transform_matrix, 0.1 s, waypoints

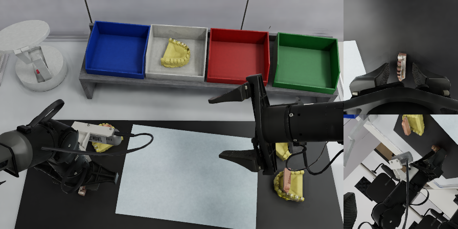R 274 -86 221, 22 83 -51, -75 -19 -63, 92. L 245 191 33, 0 0 -100, 21 98 0, 43. Camera 1 -1 770, 48 0 -88, -2 -100 -1
right matrix: 0.622 -0.752 0.218 0.274 -0.520 -0.188 0.833 -0.086 -0.586 -0.631 -0.508 0.221; gripper: 0.092
left matrix: -0.978 0.209 0.004 0.245 0.209 0.978 -0.001 0.191 -0.004 0.000 -1.000 0.033; gripper: 0.043

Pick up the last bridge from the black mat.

right matrix: 0.629 -0.748 0.210 0.273 -0.506 -0.189 0.842 -0.082 -0.590 -0.636 -0.497 0.226
left matrix: -0.979 0.202 0.001 0.246 0.202 0.979 0.003 0.191 -0.001 0.003 -1.000 0.027; gripper: 0.025
